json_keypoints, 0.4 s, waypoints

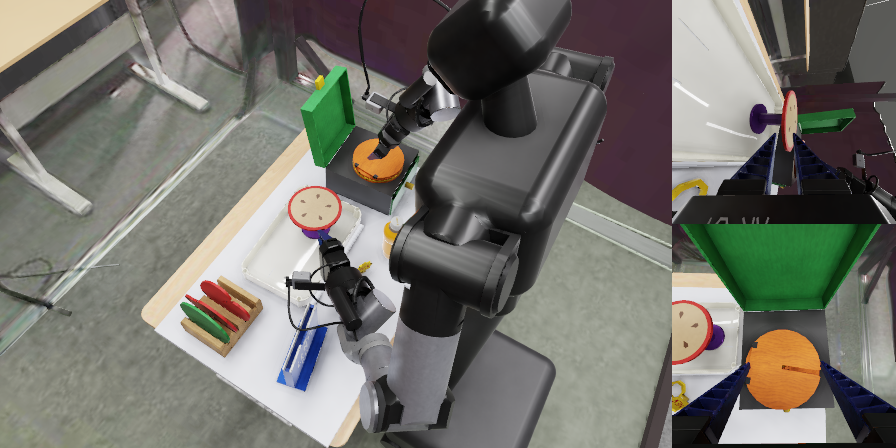R 338 -261 162, 53 3 -85, 6 -100 0, 103. L 330 40 109, 81 -53 -26, 17 -22 96, 27. Camera -57 585 1182, 29 -47 -84, -85 -53 0
{"right": {"points": [273.8, -264.7, 263.5, 334.0, -199.7, 161.9, 341.3, -322.0, 161.9]}, "left": {"points": [233.3, 103.8, 140.7, 334.0, 34.8, 132.1, 326.0, 45.0, 86.7]}}

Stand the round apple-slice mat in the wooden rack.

{"right": {"points": [273.8, -264.7, 263.5, 334.0, -199.5, 162.0, 341.3, -322.2, 162.0]}, "left": {"points": [204.4, 73.6, 125.9, 310.2, 12.0, 128.4, 303.1, 16.6, 81.2]}}
